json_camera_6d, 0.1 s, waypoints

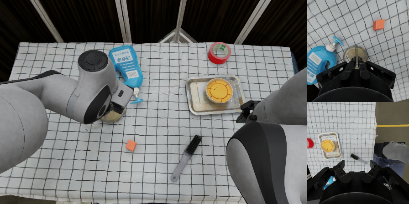R 234 95 523, 1 38 92, -4 92 -38, 85. L -161 15 775, -6 35 94, -42 84 -34, 8. Camera 827, 1 -37 -93
{"right": {"position": [0.234, 0.095, 0.523], "rotation": [0.999, 0.031, -0.020, -0.036, 0.924, -0.381], "gripper": 0.085}, "left": {"position": [-0.161, 0.015, 0.775], "rotation": [0.904, 0.417, -0.096, -0.423, 0.840, -0.339], "gripper": 0.008}}

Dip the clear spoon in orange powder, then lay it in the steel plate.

{"right": {"position": [0.234, 0.095, 0.523], "rotation": [0.999, 0.031, -0.020, -0.036, 0.924, -0.381], "gripper": 0.085}, "left": {"position": [-0.165, 0.023, 0.809], "rotation": [0.900, 0.431, -0.061, -0.425, 0.840, -0.338], "gripper": 0.000}}
